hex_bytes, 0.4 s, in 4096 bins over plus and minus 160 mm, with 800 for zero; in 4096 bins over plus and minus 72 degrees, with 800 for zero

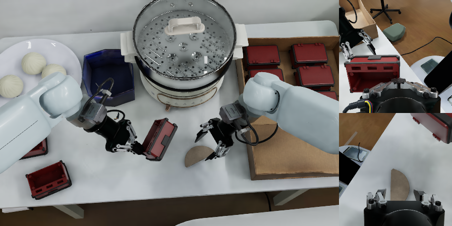R 97 1064 332, -45 86 -22, -44 0 90, 64. L -65 963 288, 62 74 -26, -43 4 -90, 3. Camera 1094, 0 92 39, 100 0 0

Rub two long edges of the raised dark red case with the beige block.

7FE8027FE8008008004C07ED7FA7FA7FD7FB804FFF
